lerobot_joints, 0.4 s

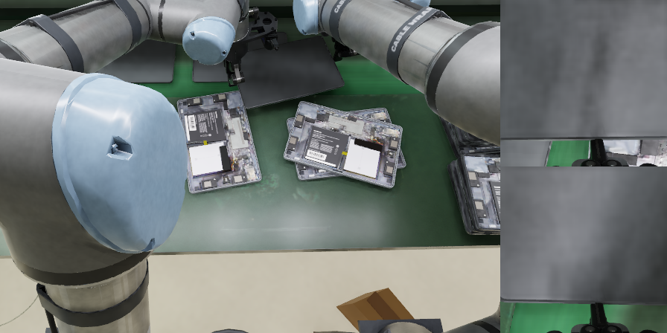R joints -74 -125 -84 -61 90 -89, 695 -247 56, 0 -1 -100, 97 26 0, 0. L joints -103 -123 -87 -60 90 61, 622 21 53, 0 1 -100, -96 -26 0, 0. Camera 80 -4 747, 41 -2 -91, -2 -100 1
{"right_j1.pos": -74.2, "right_j2.pos": -124.7, "right_j3.pos": -84.0, "right_j4.pos": -61.5, "right_j5.pos": 89.6, "right_j6.pos": -89.3, "right_grip.pos": 0, "left_j1.pos": -103.3, "left_j2.pos": -123.4, "left_j3.pos": -86.9, "left_j4.pos": -60.0, "left_j5.pos": 90.4, "left_j6.pos": 61.0, "left_grip.pos": 0}

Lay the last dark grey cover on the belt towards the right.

{"right_j1.pos": -77.1, "right_j2.pos": -125.6, "right_j3.pos": -82.5, "right_j4.pos": -62.0, "right_j5.pos": 90.1, "right_j6.pos": -90.0, "right_grip.pos": 0, "left_j1.pos": -105.5, "left_j2.pos": -127.2, "left_j3.pos": -80.5, "left_j4.pos": -62.4, "left_j5.pos": 89.9, "left_j6.pos": 61.6, "left_grip.pos": 0}
